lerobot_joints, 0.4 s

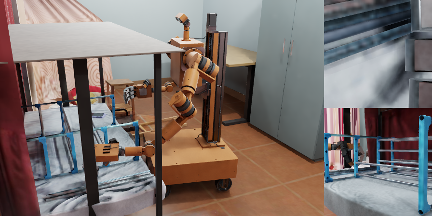R joints 54 -69 -85 -94 19 -27 90, 321 -323 217, -5 99 12, -59 -12 80, 114, tips -131 -31 146, -225 -161 110, -204 -194 105, -174 -219 94. L joints -123 -43 -24 46 120 -41 -18, 647 590 71, -13 -22 -97, 75 61 -24, 35, tips -135 61 127, -131 103 125, -106 129 125, -82 154 114. Torso joints 358. Base. Camera 591 2127 964, -17 -92 -34, -98 18 0
{"right_j1.pos": 54.5, "right_j2.pos": -68.9, "right_j3.pos": -85.1, "right_j4.pos": -93.9, "right_j5.pos": 19.0, "right_j6.pos": -27.4, "right_j7.pos": 89.8, "right_grip.pos": 100, "right_thumb_x.pos": -130.9, "right_thumb_y.pos": -31.1, "right_thumb_z.pos": 146.2, "right_index_x.pos": -225.1, "right_index_y.pos": -160.9, "right_index_z.pos": 109.5, "right_middle_x.pos": -203.6, "right_middle_y.pos": -194.1, "right_middle_z.pos": 105.2, "right_ring_x.pos": -174.2, "right_ring_y.pos": -219.0, "right_ring_z.pos": 94.0, "left_j1.pos": -122.6, "left_j2.pos": -42.9, "left_j3.pos": -24.4, "left_j4.pos": 45.9, "left_j5.pos": 120.1, "left_j6.pos": -41.0, "left_j7.pos": -17.9, "left_grip.pos": 29, "left_thumb_x.pos": -134.7, "left_thumb_y.pos": 61.5, "left_thumb_z.pos": 126.9, "left_index_x.pos": -130.8, "left_index_y.pos": 103.3, "left_index_z.pos": 125.1, "left_middle_x.pos": -106.0, "left_middle_y.pos": 129.0, "left_middle_z.pos": 124.9, "left_ring_x.pos": -82.2, "left_ring_y.pos": 153.6, "left_ring_z.pos": 113.5, "t1.pos": 358.2, "forward.pos": 0.0, "left.pos": 0.0, "turn_left.pos": 0.0}

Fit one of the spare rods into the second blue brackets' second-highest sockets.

{"right_j1.pos": 54.5, "right_j2.pos": -68.9, "right_j3.pos": -85.1, "right_j4.pos": -93.9, "right_j5.pos": 19.0, "right_j6.pos": -27.4, "right_j7.pos": 89.8, "right_grip.pos": 100, "right_thumb_x.pos": -131.2, "right_thumb_y.pos": -31.4, "right_thumb_z.pos": 146.0, "right_index_x.pos": -224.9, "right_index_y.pos": -160.8, "right_index_z.pos": 109.7, "right_middle_x.pos": -203.4, "right_middle_y.pos": -194.0, "right_middle_z.pos": 105.3, "right_ring_x.pos": -174.0, "right_ring_y.pos": -218.9, "right_ring_z.pos": 94.2, "left_j1.pos": -122.6, "left_j2.pos": -43.5, "left_j3.pos": -24.5, "left_j4.pos": 45.3, "left_j5.pos": 120.1, "left_j6.pos": -41.0, "left_j7.pos": -17.6, "left_grip.pos": 28, "left_thumb_x.pos": -135.1, "left_thumb_y.pos": 61.2, "left_thumb_z.pos": 127.0, "left_index_x.pos": -130.3, "left_index_y.pos": 102.8, "left_index_z.pos": 125.1, "left_middle_x.pos": -105.5, "left_middle_y.pos": 128.5, "left_middle_z.pos": 124.9, "left_ring_x.pos": -81.9, "left_ring_y.pos": 153.3, "left_ring_z.pos": 113.5, "t1.pos": 358.2, "forward.pos": 0.0, "left.pos": 0.0, "turn_left.pos": 0.0}
